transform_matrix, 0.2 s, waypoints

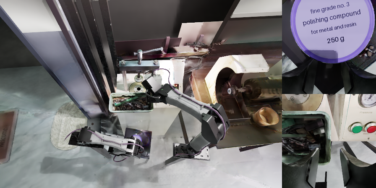R 264 -58 110, 54 8 -84, 14 -99 -1, 41. L 52 74 -364, 50 -47 -72, -68 -73 1, 45. Camera -165 -10 936, 48 3 -88, 11 -99 2
right matrix: 0.832 0.137 0.537 0.264 0.110 -0.990 0.083 -0.058 0.543 -0.010 -0.840 0.110; gripper: 0.041
left matrix: 0.534 -0.679 0.504 0.052 -0.488 -0.734 -0.472 0.074 0.690 0.006 -0.724 -0.364; gripper: 0.045

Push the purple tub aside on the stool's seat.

right gripper: 0.042
left matrix: 0.511 -0.681 0.525 0.066 -0.443 -0.732 -0.517 0.032 0.736 0.032 -0.676 -0.348
